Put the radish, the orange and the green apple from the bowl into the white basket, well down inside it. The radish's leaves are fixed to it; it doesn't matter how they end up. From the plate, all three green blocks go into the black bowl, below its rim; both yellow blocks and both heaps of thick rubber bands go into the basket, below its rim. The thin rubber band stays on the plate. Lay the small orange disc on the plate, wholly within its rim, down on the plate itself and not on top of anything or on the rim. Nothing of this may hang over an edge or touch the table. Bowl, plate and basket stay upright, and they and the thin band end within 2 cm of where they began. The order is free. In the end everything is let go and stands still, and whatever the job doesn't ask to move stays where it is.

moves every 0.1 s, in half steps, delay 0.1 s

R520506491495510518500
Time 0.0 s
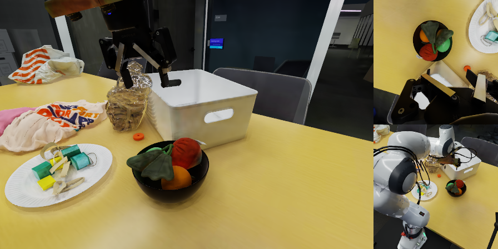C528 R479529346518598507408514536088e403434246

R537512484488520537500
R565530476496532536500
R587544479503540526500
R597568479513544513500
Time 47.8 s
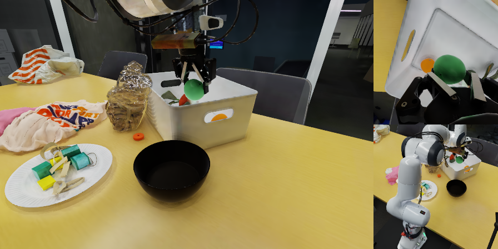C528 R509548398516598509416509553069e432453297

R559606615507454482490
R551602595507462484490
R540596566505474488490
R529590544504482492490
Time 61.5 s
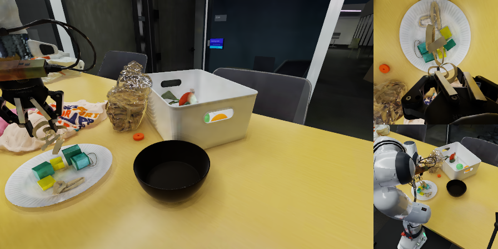C528 R409558350502600501407502462044e398435245

R494492496
R496492498
R496494498
R498496498
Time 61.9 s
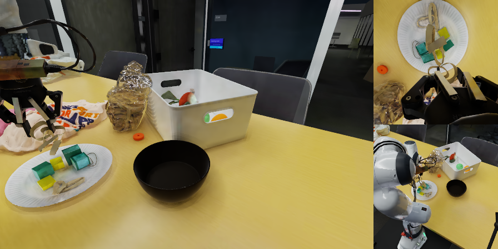C528 R408557349501600501407501462044e399435245

R498496498
hold
hold
hold
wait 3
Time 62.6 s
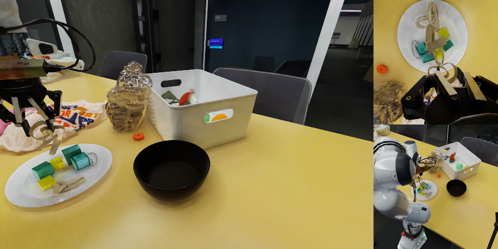C528 R408557349500600501408501462044e399435244

hold
hold
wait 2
R531486512498510500490
R561470525498520500490
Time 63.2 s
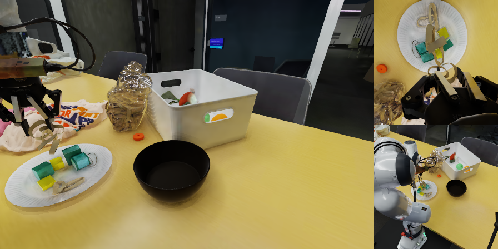C528 R408557349500600501408500462044e399435244

R598452541500532500490
R625440553500538498490
R639438558498542496490
R644440562496546496490
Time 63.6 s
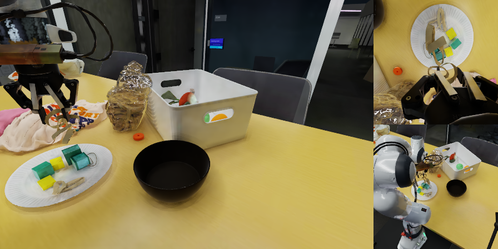C528 R423547354498600503403499476044e400435246

R642446566494546496490
R642448568494548496490
R644450570492548496490
R644452570492548496490
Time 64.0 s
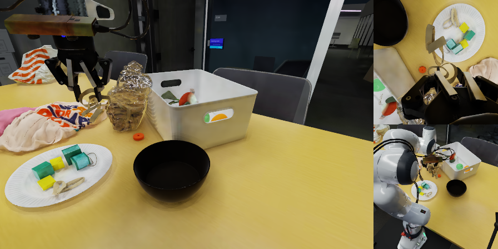C528 R445535362498600504400498500044e404434253

R646454572492548496490
R648456572492548496490
R652460574492552496490
R654464575492554496490
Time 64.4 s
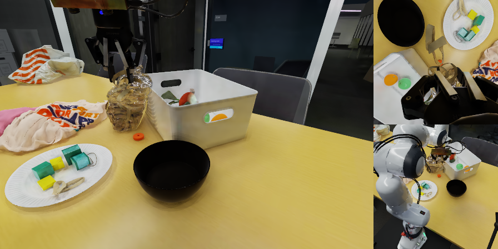C528 R465525370498600504403498523044e411435264

R659474577492550496490
R663484579492546496490
R665502581492546496490
R667516581492548498490
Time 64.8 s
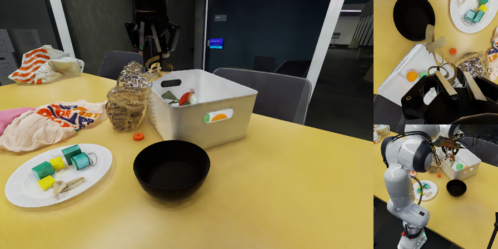C528 R483520377499600504409498540044e419439275

R654558575488550497490
R642592570482552495490
R605634556473546491490
R577660546467540488490
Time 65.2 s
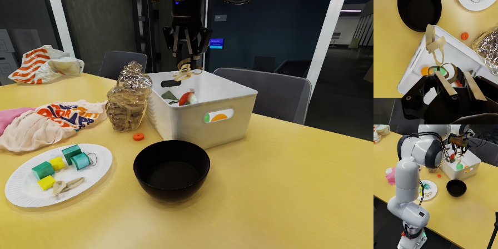C528 R502527384499600499420500560044e430447289

R548674533465536486490
R532676526465532486490
R523656519471528486490
R523636515477522487490
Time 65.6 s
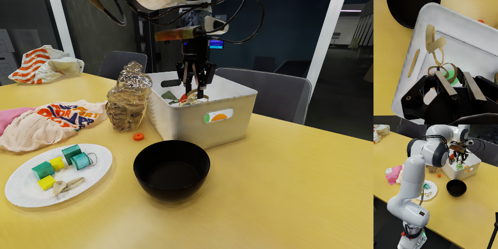C528 R505554387501598481429514569044e437459302

R525614511485516489490
R527600511491512490490
R527582511495508490490
R527572513497506490490
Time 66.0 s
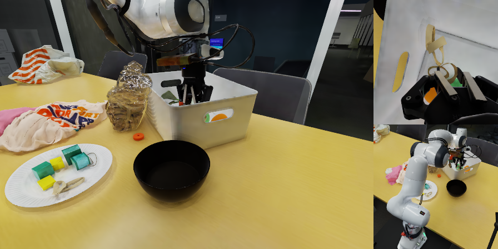C528 R505565386501597477432518571044e438464307

R523554513499506490490
R521540515499506490490
R521532513499506490490
R521528513499506490490
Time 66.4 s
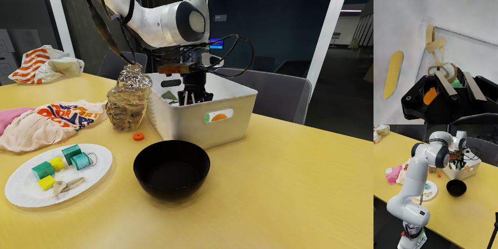C528 R505568386501597476432518571044e439466308

R521528513499506490516
R521528511499504490516
R519530511499504490516
R519530511499504490510
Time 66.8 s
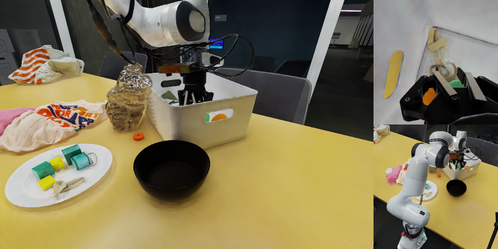C528 R506568386501597476432518571058e439466308

R519530511499504490500
R519530511499504490500
R519530511500504492500
R515528509500504494500
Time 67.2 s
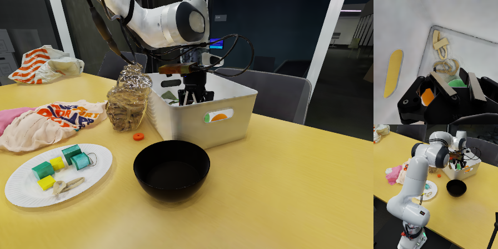C528 R507569387503597476433520572060e439467309

R510520507
R508510508
R508506506
R508504506
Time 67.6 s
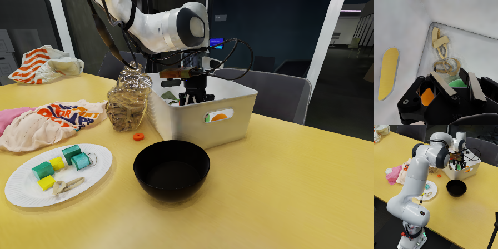C528 R507571387504597476434520572060e440468309

R506506504
R506506504
R506506504
R506506504
R506506504
R506508504
R506508504
R506508504
R504506504
R504506504
R504504504
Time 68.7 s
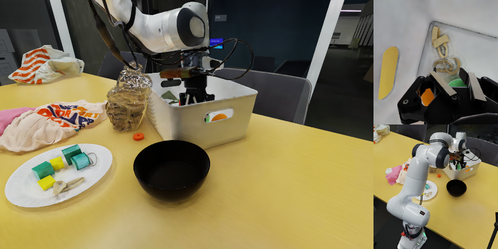C528 R507571388504597476434521572060e440468310

R502504502
R502502502
R502502502
R502502502
R502504502
R502504502
R502504502
R502504502
R502502502
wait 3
R500472500
R500442500
R491410486504492502500
R478384469504482506500
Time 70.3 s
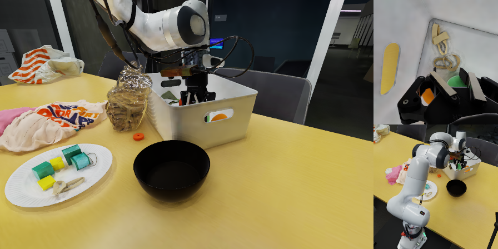C528 R509565390507597479434520572060e439465307

R459366440509466510500
R439360415513452513500
R424360396517442517506
R416366389521438519506
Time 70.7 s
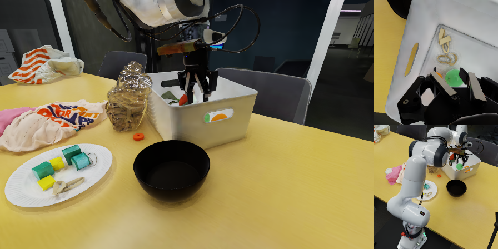C528 R507548385507598484422515561060e434456299

R407380385525432519509
R401394385527430519505
R389418378521434515505
R381438372513438511500
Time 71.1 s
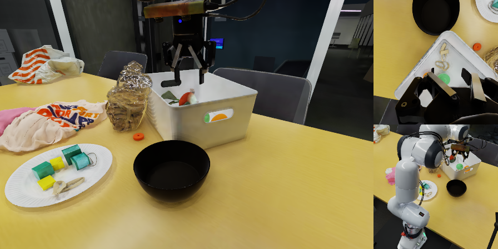C528 R497528370503600497405504531071e423441278

R367480373508444508500
R357516378506448506500
R353548384500446504505
R354568390492442500505
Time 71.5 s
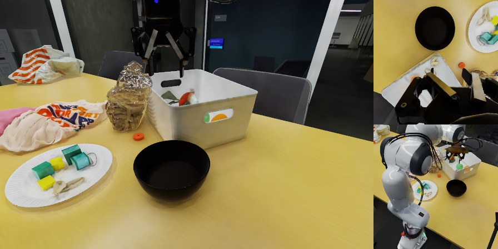C528 R480528355501600496400501507075e412435263

R356578396488442499507
R362582400486442497500
R368584403486446495505
R374584403486448495500
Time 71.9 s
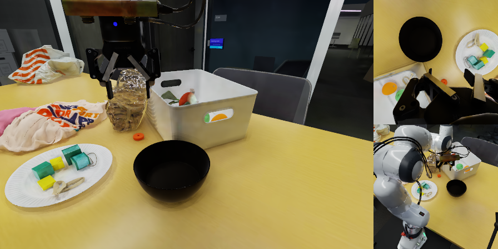C528 R460540344504599487402501481081e405434253

R378584405488448495505
R380584405488448495500
R384582404488448495505
R386582404488450495500
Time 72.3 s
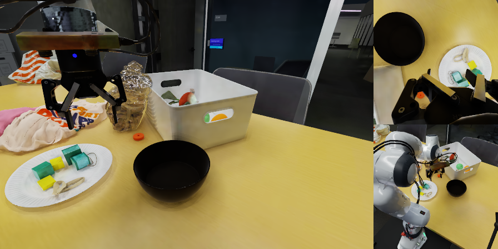C528 R445551335509598481408500461085e400434248

R414582423492460496500
R443582439496470496500
R474556457498482498500
R492534468500490500500
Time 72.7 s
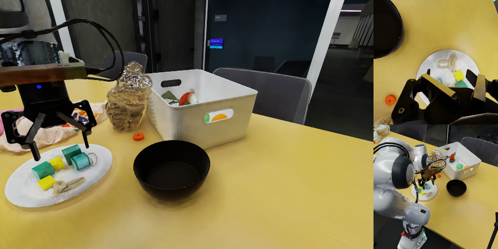C528 R433563328514597478415500447087e398435244

R499516480500494500500
R499508484502494500500
R499508484
R499508484
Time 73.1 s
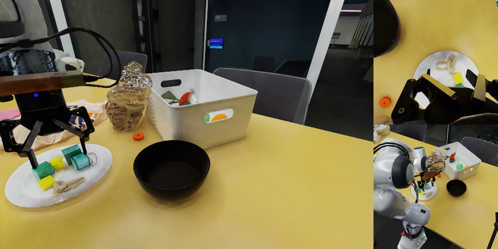C528 R433564327514597478416501446087e398435244

R499508482
R499506482
R499506482
R499506482
R499506482
R499506482
R499504484
R499500488
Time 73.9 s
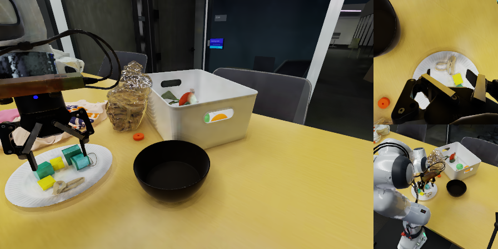C528 R433565326514597478416500445087e398435244

R502498492
R502496496
hold
hold
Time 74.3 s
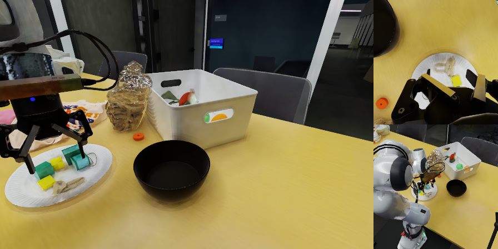C528 R433565325515597479417501444087e397435242

hold
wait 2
R500528506
R500556508498504502500
R500570506
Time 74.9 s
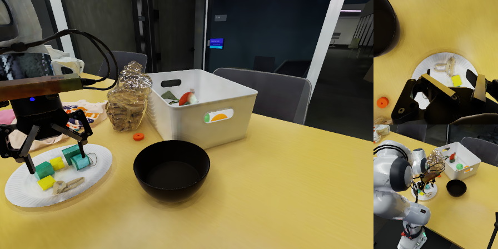C528 R433566325515597481417501444087e398435244

R502574504496504500500
R500566504496506500500
R498556504496506498500
R498538504496506498500
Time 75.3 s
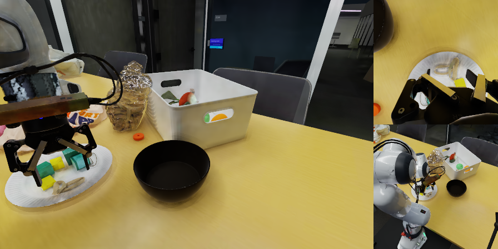C528 R433576325514597480418500443087e400434251

R498524504498506498500
R500514504498506498500
R500508504498506498500
R500508504498506498500
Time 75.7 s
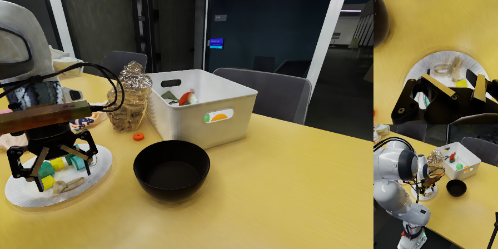C528 R433577325514597480418500443087e401434253

R500508504498506498500
R500508504498506498500
R500508504498506498500
R500508504498506498500
R500506504
R500504506
R502502506
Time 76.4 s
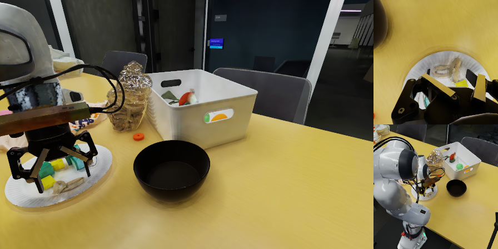C528 R433578325514597479417500445087e402434254

R502500508
R502498506
R502498506
R500498506
R500498506
R500498506
R500498506
R500498506
R502500504
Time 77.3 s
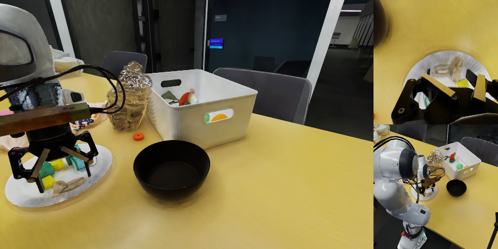C528 R433578325514597479416500445087e402434255

hold
hold
hold
hold
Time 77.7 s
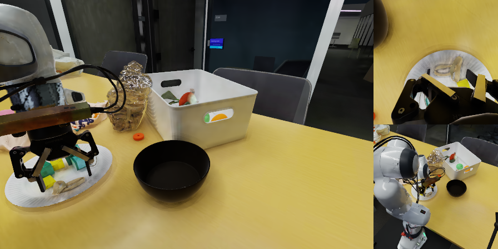C528 R433578326514597478416500445087e402434256

R500498500500500500460
R500498500500500500460
R500498498500500500460
R500498498500500500460
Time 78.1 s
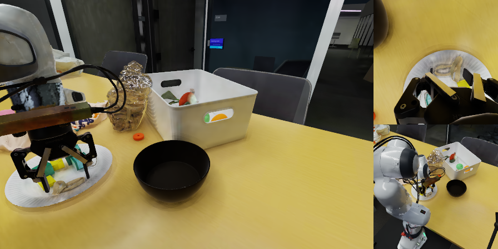C528 R433578326514597479416500445065e402434256

R500498498500500500460
R500498498500500500460
R500498498500500500460
R500498498500500500460
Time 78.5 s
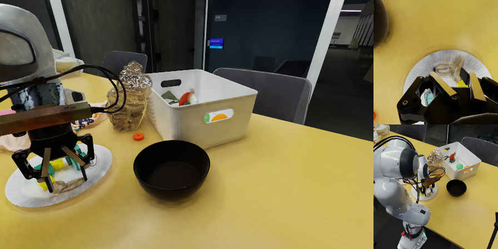C528 R433578326514597479416500445063e402434255

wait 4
R498482496
R498466492
R498444492
R495428490
R492412492
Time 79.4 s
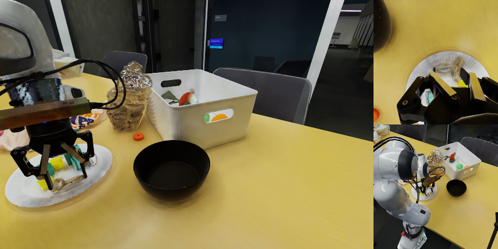C528 R434574325515596478416501446063e400434251

R488406493
R486428495500496506490
R486454495500496506490
R486480493500496508490
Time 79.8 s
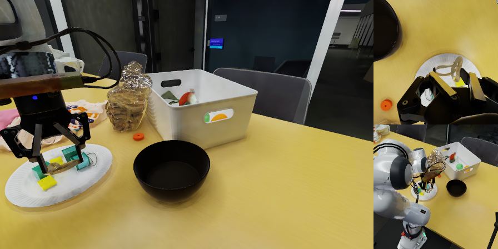C528 R435562326517596479415503447063e397435243

R484492493498496508490
R484498493498496508490
R484498493498496508490
R484498493498496508490
R484498493498496508490
R486498493498496508490
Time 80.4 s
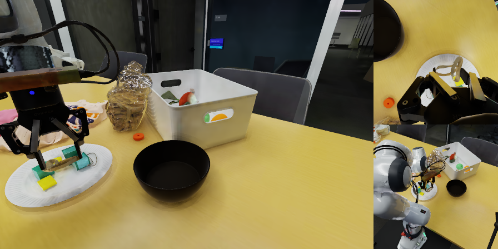C528 R434562325517596479415503447063e396435241

R488498495498496506490
R494496496
R494496496
R496496498
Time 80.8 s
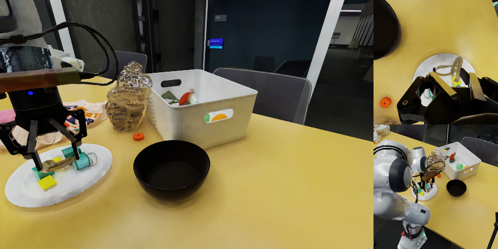C528 R433562325515596478416501445063e396435241

R496496498
R496498498
R496498498
R496498498
R496498498
R496498498
R498496498
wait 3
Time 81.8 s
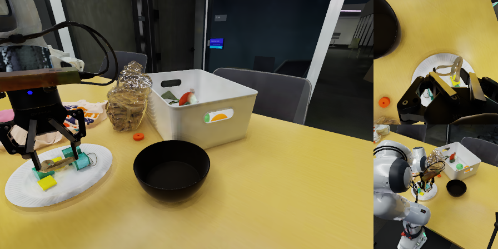C528 R433562325515597478416500445063e397435241

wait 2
R517480525502500504490
R535462548502500506490
R557436579503498510490
R572424600501498512490
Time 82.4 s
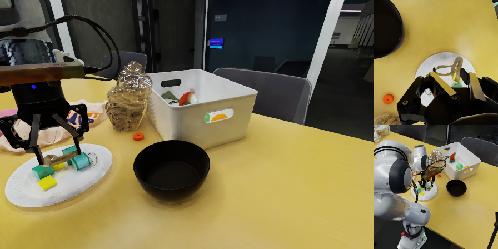C528 R437555330512597481417500444063e398435242

R582422614501498514490
R589426621499498514490
R591432623497498514490
R591436627495498514490
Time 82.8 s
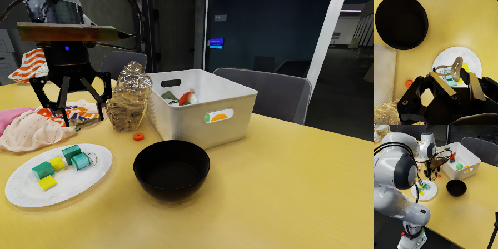C528 R447542343507598484418497443063e402434249

R593442631495498514490
R596448635497498514490
R600460641497498514490
R602468643497498514490
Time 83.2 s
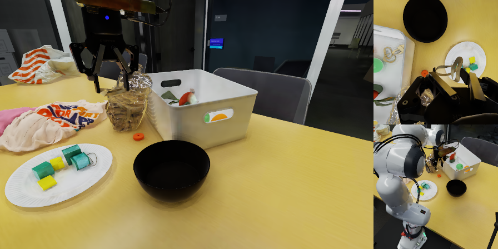C528 R460529362501599486420492441063e411436265

R606482648497498514490
R609494652497498514490
R611514656497498514490
R613528656497498514490
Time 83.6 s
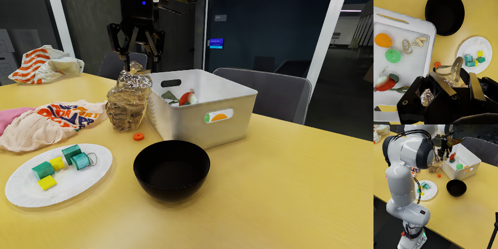C528 R473523380495599486421488439063e422443284

R611560652499496516490
R608586646499496518490
R589626617501496518490
R571656592501498518490
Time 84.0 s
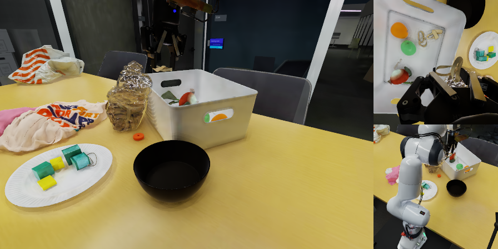C528 R485532396487598487425482437063e433456301

R548676561501498516490
R530680542503500514490
R522664533505500510490
R517646525506502508490
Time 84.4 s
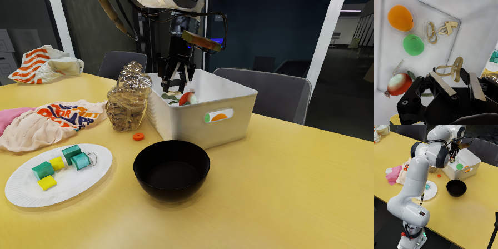C528 R488553400481597485427476436063e439467309

R515626519506502506490
R513614513504502504490
R511596511
R511584509
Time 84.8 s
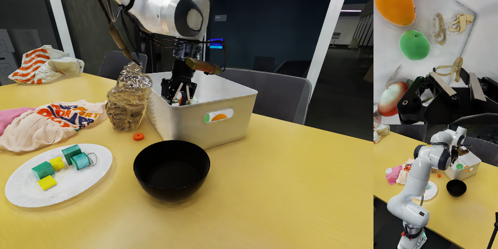C528 R489566401479597485428475435063e442473312

R509566510504504500490
R510550507504504500490
R508540508504504500490
R508536508
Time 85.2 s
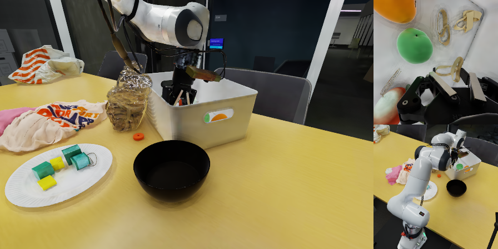C528 R489570402479597486428475435063e443474312

R508536506504504500516
R508536506504504500516
R508536506504504500516
R508536506504504500510
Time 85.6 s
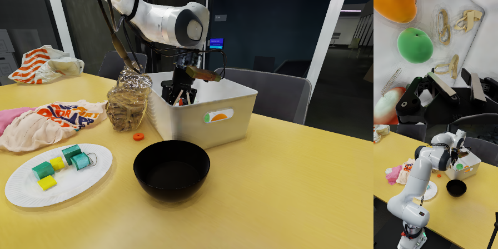C528 R489570402479597486428475435077e443474312

R508536504
R508532502
R506528504
R506524504
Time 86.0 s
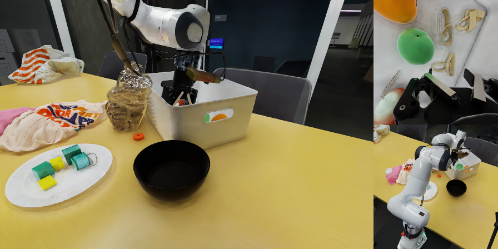C528 R489571402479597487428476435079e443474312

R504524504
R506524504
R506524504
R506524504
R506524504
R506524504
R504522502
R504516502
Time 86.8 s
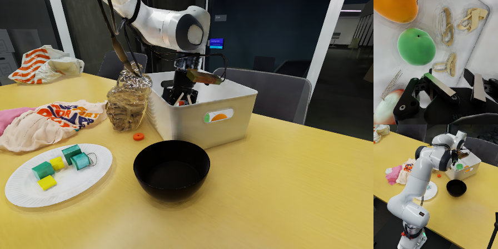C528 R490573402479597488428476435079e443475312

R502508502
hold
hold
hold
